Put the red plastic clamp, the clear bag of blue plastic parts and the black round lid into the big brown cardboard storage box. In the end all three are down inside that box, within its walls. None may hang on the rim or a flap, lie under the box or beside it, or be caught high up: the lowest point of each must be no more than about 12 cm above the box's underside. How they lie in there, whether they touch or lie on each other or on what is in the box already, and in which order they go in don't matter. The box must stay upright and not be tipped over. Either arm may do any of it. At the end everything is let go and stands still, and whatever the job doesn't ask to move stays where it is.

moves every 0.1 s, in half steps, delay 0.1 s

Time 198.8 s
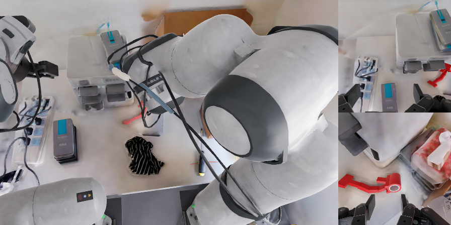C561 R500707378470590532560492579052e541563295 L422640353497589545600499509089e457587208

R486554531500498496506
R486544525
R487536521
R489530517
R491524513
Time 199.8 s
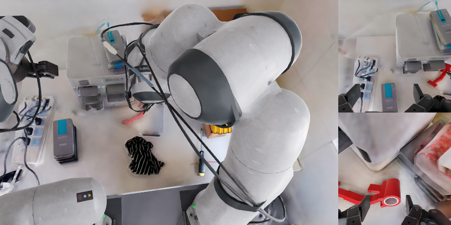C561 R496719384470590532560492580063e531570310 L422640353497589545600499509089e457587208

R500508504
R500506502
hold
hold
hold
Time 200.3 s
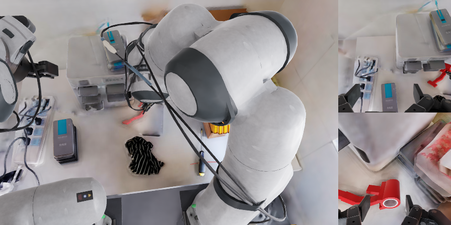C561 R496720384471590532559491580063e530570311 L422640353497589545600499509089e457587208

hold
hold
hold
hold
R500498500500500500460
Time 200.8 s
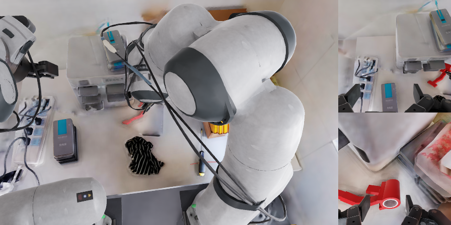C561 R496721384471590532559491580063e530571311 L422640353497589545600499509089e457587208

R500498500500500500460
R500498500500500500460
R500498500500500500460
R500500500500500500462
R500500500500500500462
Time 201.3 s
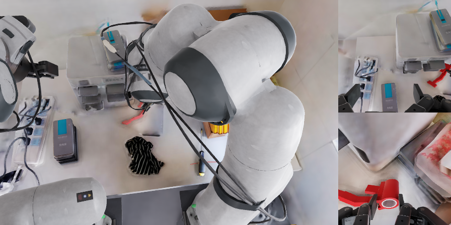C561 R496721384471590532559491580039e530571311 L422640353497589545600499509089e457587208

R500500500500500500462
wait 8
R509474491
R517448481
R534414472
R536412466
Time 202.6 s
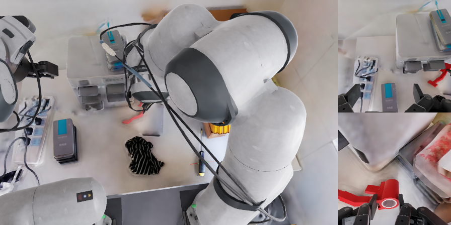C561 R496719385471591531558491581039e532570309 L422640353497589545600499509089e457587208

R551384457
R576374467
R602366478e619452323
R609388491496498506490e605466350
R616412501492494507490e585478385
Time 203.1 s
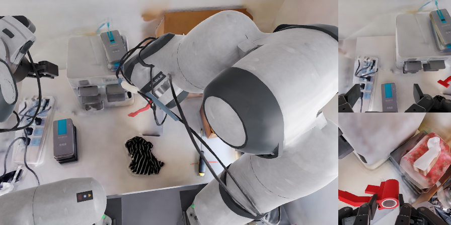C561 R504702386472590532557489581039e543562294 L422640353497589545600499509089e457587208

R614436511489490509490
R582460509492492507490
R567480520492490505490
R558490534492488503490
R563494550492486503490
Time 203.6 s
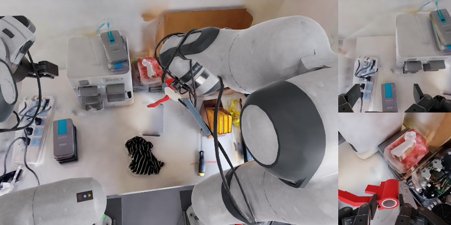C561 R522692389466590527554495584039e554560284 L422640353497589545600499509089e457587208

R555498548494488502490
R561504554494488502490
R563508558492488501490
R568508562492488501490
R559508554492490500490
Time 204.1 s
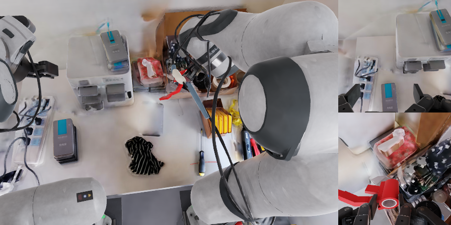C561 R533691398462590522549499587039e555561290 L422640353497589545600499509089e457587208

R561508556492490500490
R563508556490488501490
R568506562490486501490
R561506554492488501490
R563512556490486501490
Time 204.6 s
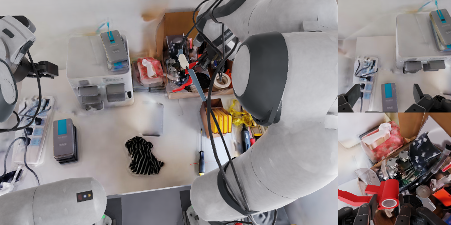C561 R544691409460590518544502590039e555563301 L422640353497589545600499509089e457587208

R563516556488484503490
R570518560486480503490
R561518552488484503490
R559530550490488501490
R549538545492492500490
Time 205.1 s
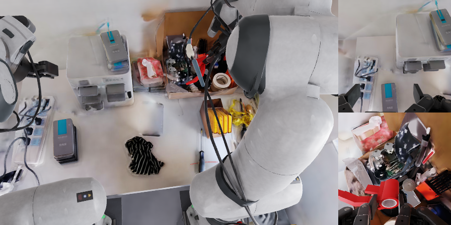C561 R555692418457590510536506593039e556568313 L422640353497589545600499509089e457587208

R544540539494494500490
R538536534494496500490
R532530528494496502490
R523520519496496502490
R515520513
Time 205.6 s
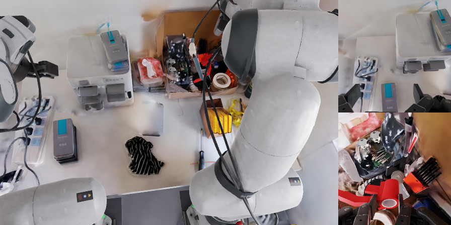C561 R562698425458591508534508594039e557573323 L422640353497589545600499509089e457587208

R510520507
R506520502
R504520502
R504522502
R504522504
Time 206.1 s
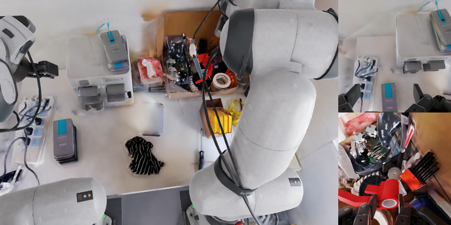C561 R564701426459591507533508594039e558575326 L422640353497589545600499509089e457587208

R502516504
R502512504
R500506504
R500504504
hold
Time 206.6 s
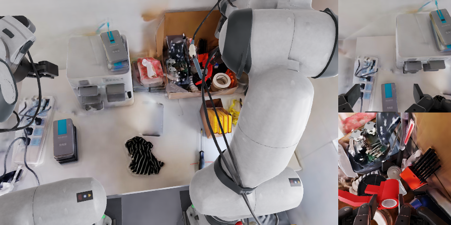C561 R565703427459591506533508594039e558577328 L422640353497589545600499509089e457587208

hold
hold
hold
hold
R496498498
R496498498
